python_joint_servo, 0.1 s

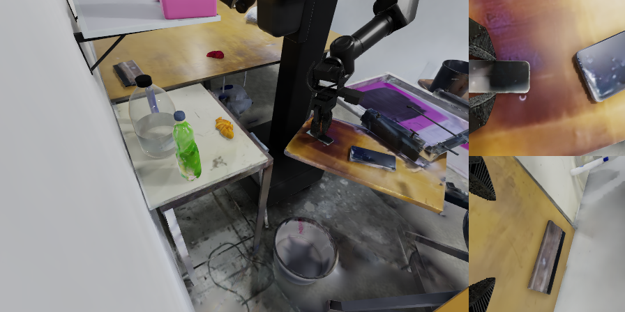R joints 17 -20 -66 -109 7 27 97, 267 -549 240, 71 40 -58, 48 -88 -2, 95. L joints 65 29 30 -129 126 -14 69, 66 489 31, -4 17 -98, 98 22 0, 44. Camera 719 947 645, -34 -61 -71, -87 49 0
right.servo_j([0.301, -0.343, -1.148, -1.895, 0.127, 0.472, 1.685])
right.gripper.move(0.095)
left.servo_j([1.142, 0.509, 0.525, -2.254, 2.196, -0.250, 1.209])
left.gripper.move(0.044)

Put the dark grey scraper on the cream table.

left.servo_j([1.149, 0.517, 0.557, -2.306, 2.207, -0.258, 1.258])
left.gripper.move(0.033)
